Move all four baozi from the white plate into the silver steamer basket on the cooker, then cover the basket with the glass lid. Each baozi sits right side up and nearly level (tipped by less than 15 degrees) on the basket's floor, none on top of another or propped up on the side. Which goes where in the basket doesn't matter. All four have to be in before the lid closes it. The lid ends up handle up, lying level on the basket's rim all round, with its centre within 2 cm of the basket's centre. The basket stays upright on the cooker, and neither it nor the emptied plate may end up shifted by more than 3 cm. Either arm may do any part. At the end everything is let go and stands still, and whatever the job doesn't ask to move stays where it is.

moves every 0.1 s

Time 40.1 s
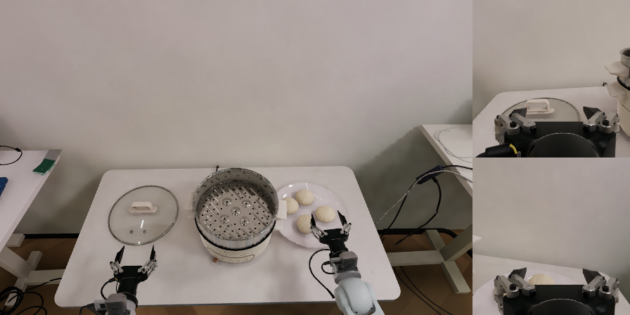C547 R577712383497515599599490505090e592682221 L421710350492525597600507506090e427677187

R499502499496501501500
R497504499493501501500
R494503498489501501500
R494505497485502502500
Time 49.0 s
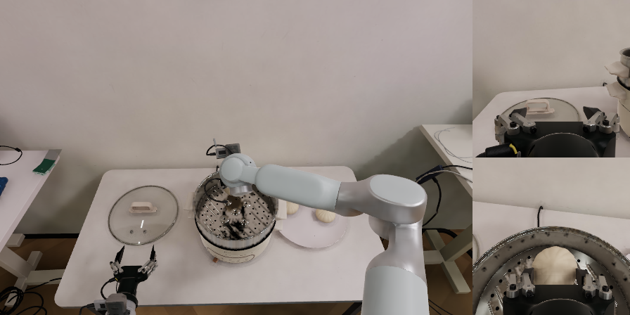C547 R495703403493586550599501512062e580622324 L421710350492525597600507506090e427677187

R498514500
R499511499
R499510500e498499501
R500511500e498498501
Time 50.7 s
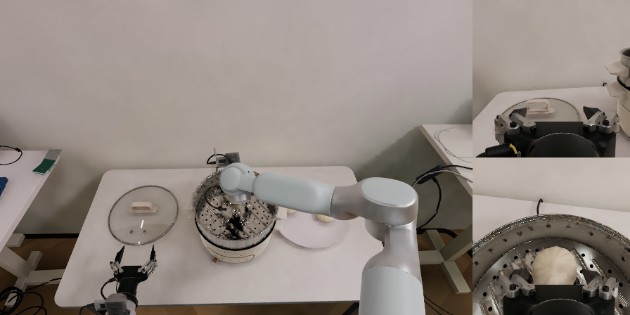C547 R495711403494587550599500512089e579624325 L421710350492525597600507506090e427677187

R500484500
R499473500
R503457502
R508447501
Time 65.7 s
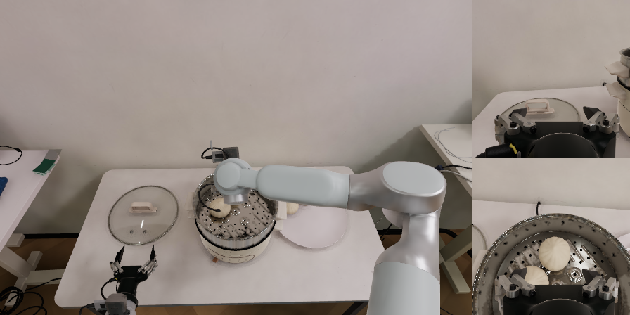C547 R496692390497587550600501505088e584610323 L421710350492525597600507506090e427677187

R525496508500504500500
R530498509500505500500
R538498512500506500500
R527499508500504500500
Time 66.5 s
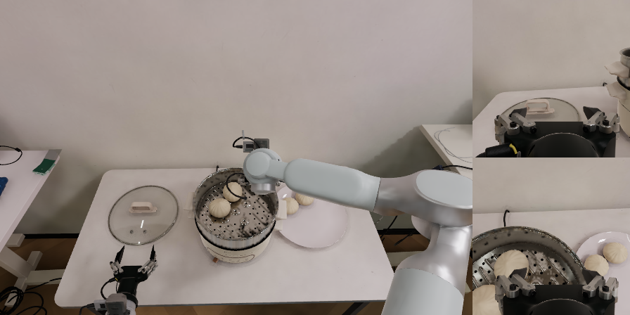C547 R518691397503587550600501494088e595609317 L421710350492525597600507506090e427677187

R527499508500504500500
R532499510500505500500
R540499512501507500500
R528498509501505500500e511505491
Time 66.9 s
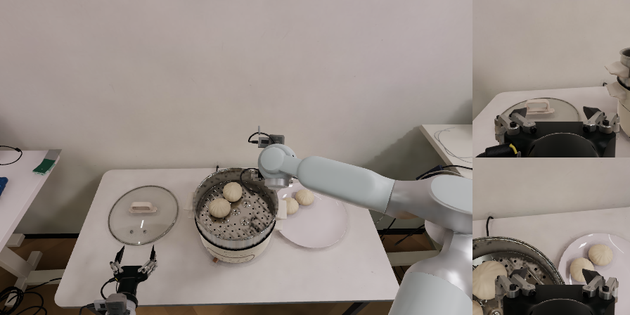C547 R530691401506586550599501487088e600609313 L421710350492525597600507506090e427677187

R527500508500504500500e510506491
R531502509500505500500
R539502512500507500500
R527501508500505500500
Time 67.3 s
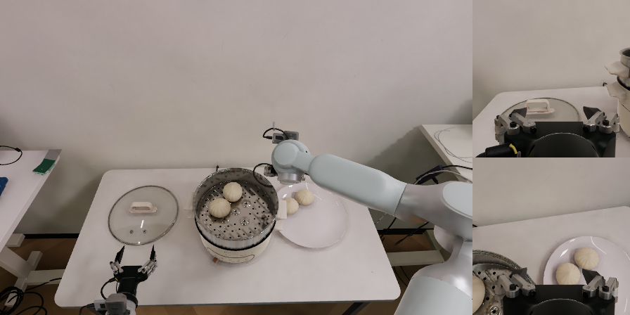C547 R540692404509586550598501481088e603611310 L421710350492525597600507506090e427677187

R527506507500505500500
R530510508500506500500
R538513510499508500500
R526509507500505500500
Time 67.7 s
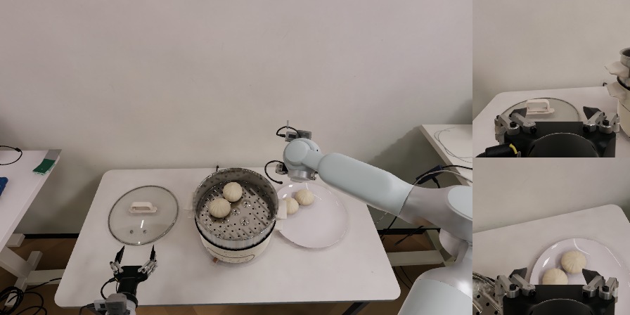C547 R553695409513586549596501473088e606613308 L421710350492525597600507506090e427677187

R523514506500505500500e504511496
R524521506500506500500
R530526507499508500500
R520517504499505500500
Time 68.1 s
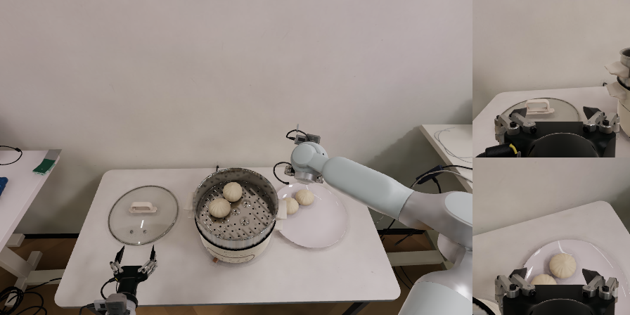C547 R562702411517586547594501466088e606616308 L421710350492525597600507506090e427677187

R516520503500505500500
R515527504500505500500
R518536503499506500500
R512525502499504500500
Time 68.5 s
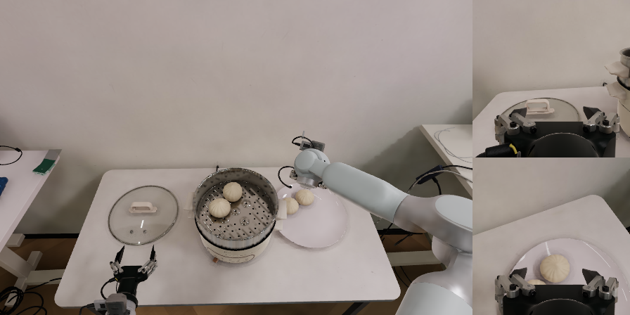C547 R568712413520586546591501459088e605621308 L421710350492525597600507506090e427677187

R506525500499503500500e496517502
R503526501500503500500e495518502
R501530499
R501524499500502500500
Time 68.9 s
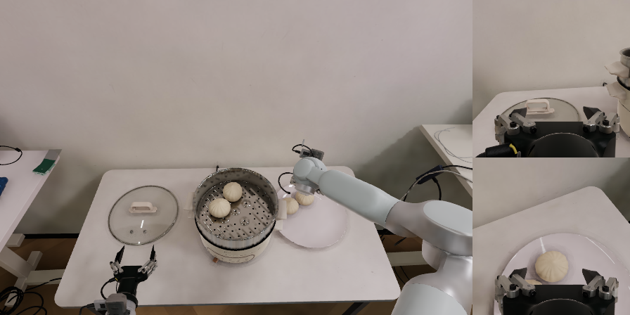C547 R570722414522586546590501456088e603626309 L421710350492525597600507506090e427677187

R501516500
R499514499
R498511499
R498511499
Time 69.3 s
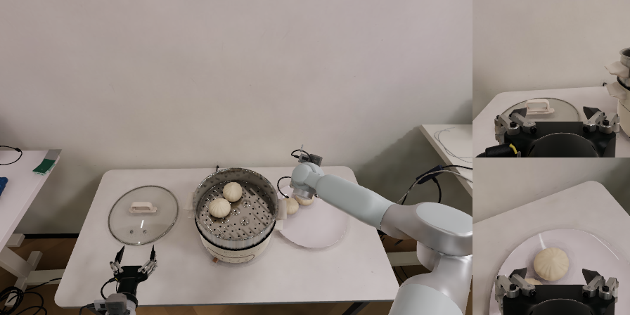C547 R570726414522586545589501455088e602628310 L421710350492525597600507506090e427677187

R498509499
R499508499
R499508499
R499508500
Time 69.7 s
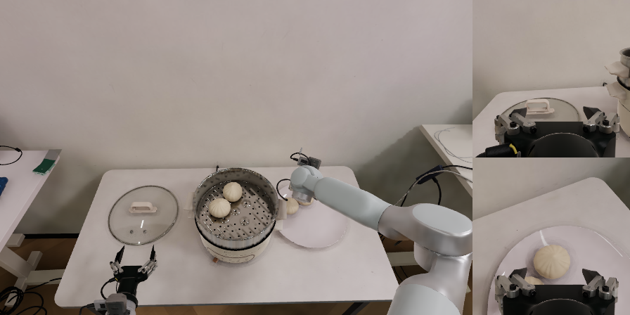C547 R570730413522586545589501455089e601630310 L421710350492525597600507506090e427677187

R498506500
R499502500
hold
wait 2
R501508504
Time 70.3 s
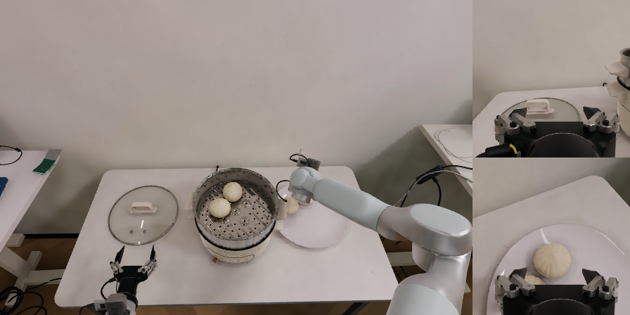C547 R569731414522586545589501455089e600631310 L421710350492525597600507506090e427677187

R503516509
R505523510
R505523509
R504519507
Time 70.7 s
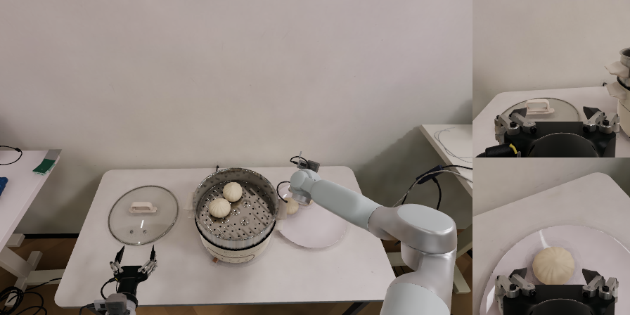C547 R571739418522586546589501455089e596634312 L421710350492525597600507506090e427677187

R503515506
R501511504
R501509503
R501508503
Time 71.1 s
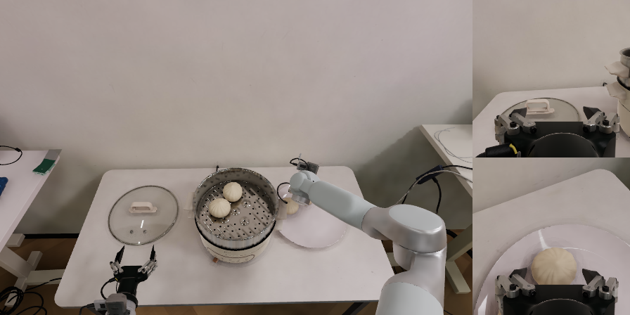C547 R572743420522586546589501455089e594636314 L421710350492525597600507506090e427677187

R502508503
R501508503
R501507503
R501507503
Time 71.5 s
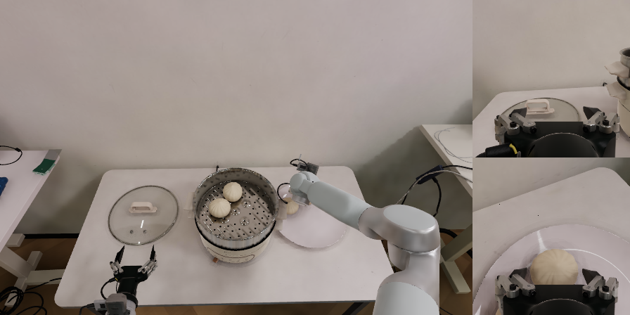C547 R573745421522586546589501455089e592637314 L421710350492525597600507506090e427677187

R500505501
R500503500
hold
hold
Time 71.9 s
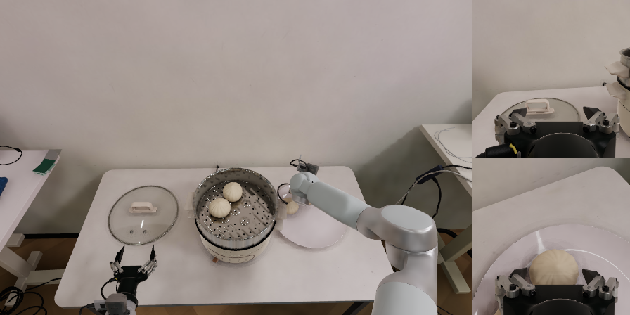C547 R573746421522586545589501455089e591638315 L421710350492525597600507506090e427677187

hold
hold
R499500499500500500461
R500500499500500500461
R500500500500500500471
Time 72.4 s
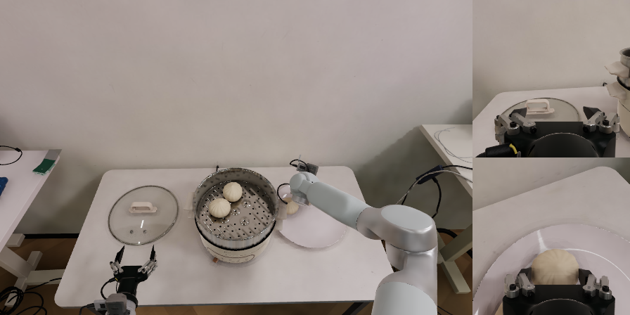C547 R573746421522586545589501455071e591638315 L421710350492525597600507506090e427677187

R500500500500500500480
R500500500500500500480
R500500500500500500480
R500488500
R500476500500499500490
R498457501500497500490
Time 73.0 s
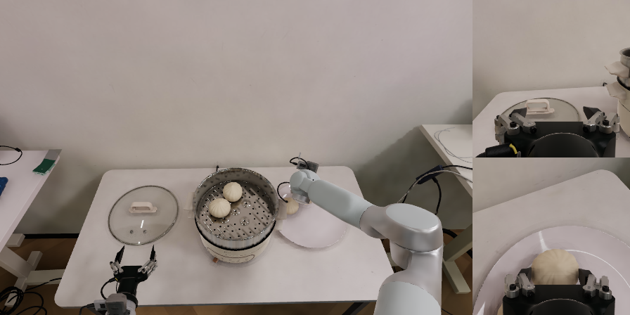C547 R572741420522587545590500456070e594635314 L421710350492525597600507506090e427677187

R498444501501496501490
R492438500502494501490
R490438497501493500490e522480486
R482440494501492501490e519484487
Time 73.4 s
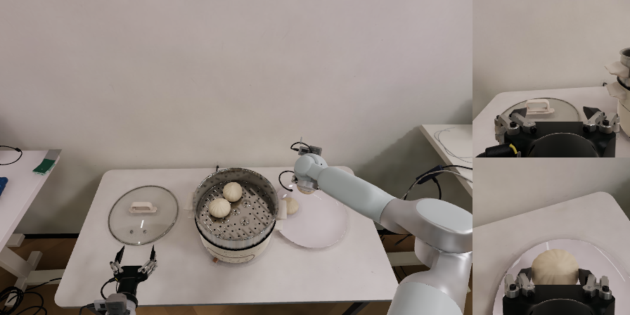C547 R568719418518587546594499465070e602626310 L421710350492525597600507506090e427677187

R477442493502491501490
R473446489501490501490
R469448487501489501490
R465452485501489501490
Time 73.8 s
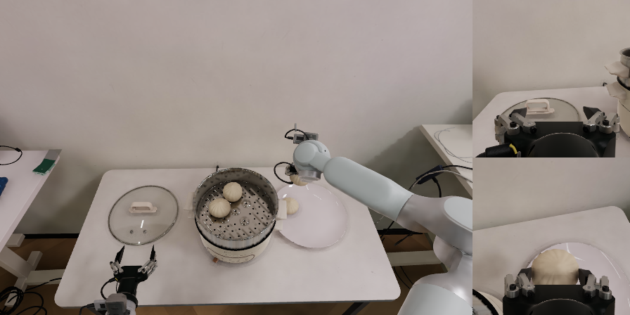C547 R557700413510587548598500479070e606619307 L421710350492525597600507506090e427677187

R461457483501489500490
R462469484501491500490
R465479485501492501490
R467485485501492501490
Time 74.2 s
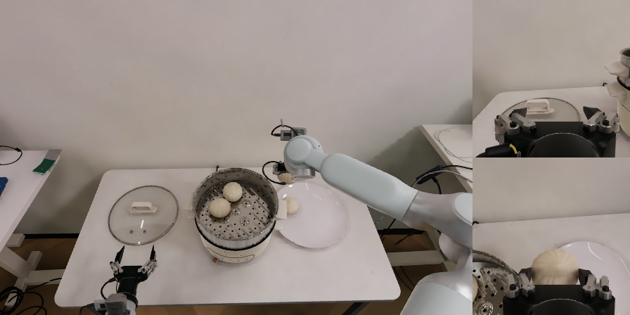C547 R544690406505587549599501490070e607616307 L421710350492525597600507506090e427677187

R477489491501495500490
R476493490501496500490e495490505
R470495487500495500490e494490507
R464495483500492500490
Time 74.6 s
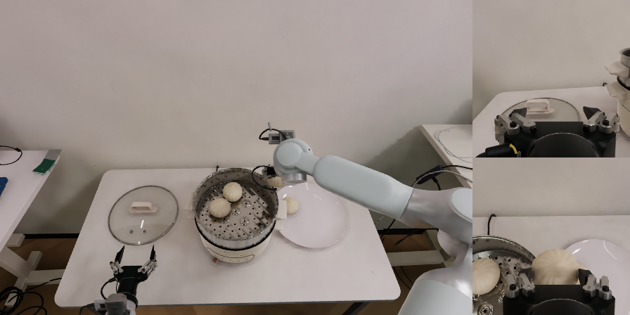C547 R533688400500587550600501498070e605613308 L421710350492525597600507506090e427677187

R476495490501495500490
R476500489500496500490
R471502487500495500490
R463504482500493500490
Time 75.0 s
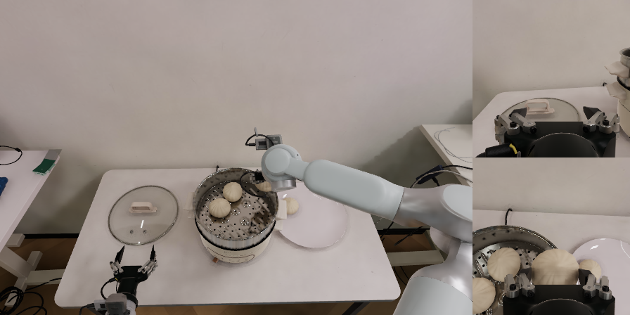C547 R522688395497586550600501505070e603613311 L421710350492525597600507506090e427677187

R477503488500496500490
R482512491500496500490
R481522491500497500490e491504507
R478527487499496500490e489506509
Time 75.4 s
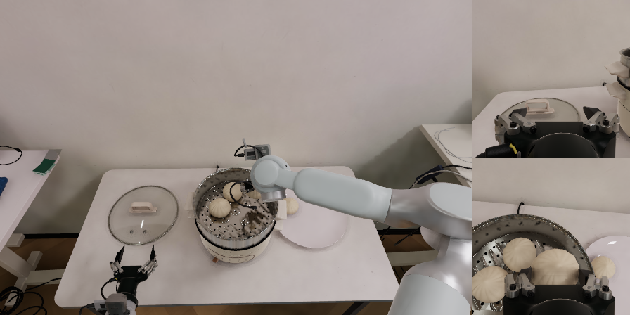C547 R515692392494586550600501509070e600614313 L421710350492525597600507506090e427677187

R485528491500497499490
R493527496
R496527496
R498521498
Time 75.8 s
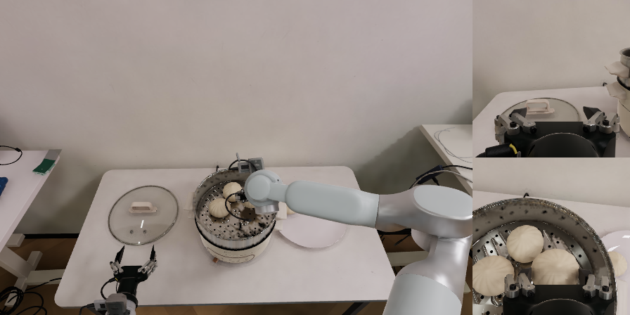C547 R511702390494586550599501511070e597618315 L421710350492525597600507506090e427677187

R499513499
R499510500
R499509501
R500510500
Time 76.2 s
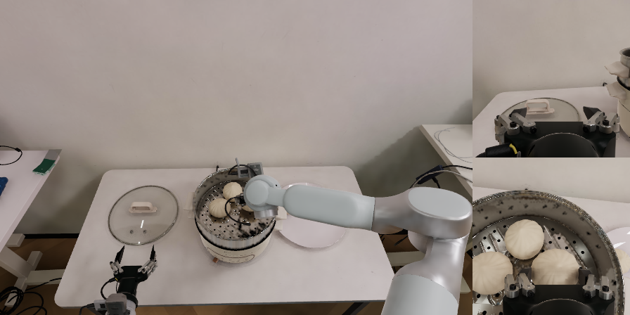C547 R511707389494586550599500511070e597620315 L421710350492525597600507506090e427677187

R500508500
R500508501
R499508501
R500508500
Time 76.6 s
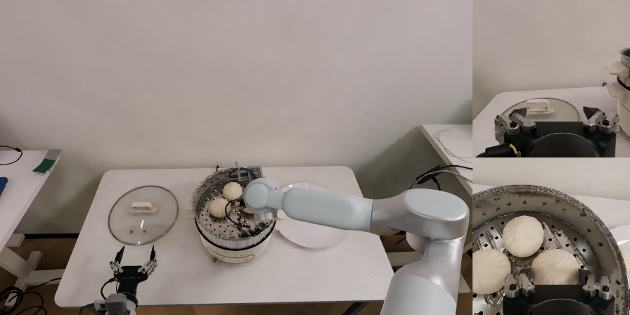C547 R511711389494586550599500512070e596622315 L421710350492525597600507506090e427677187

R500505500
hold
hold
hold
hold
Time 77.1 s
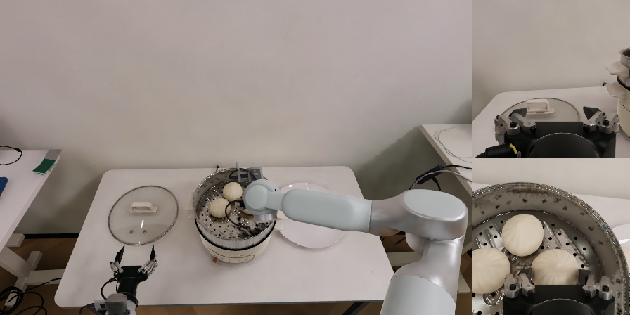C547 R511712389494586550599500511070e596622315 L421710350492525597600507506090e427677187

R500499501500499500520
R500498501500499500520
R501496500500500500517
R501495500500500500505
